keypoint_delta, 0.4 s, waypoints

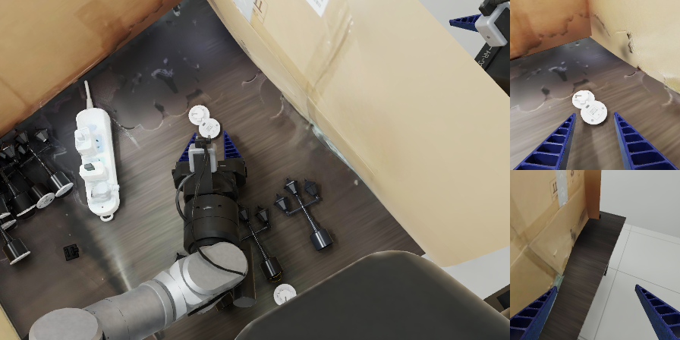R 267 779 371, -66 56 50, 59 -1 81, 103. L -80 984 299, -6 37 93, 100 -1 7, 51. Camera 1013, 0 97 23, 100 0 0

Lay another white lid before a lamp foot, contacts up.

L498521513502502501493501500
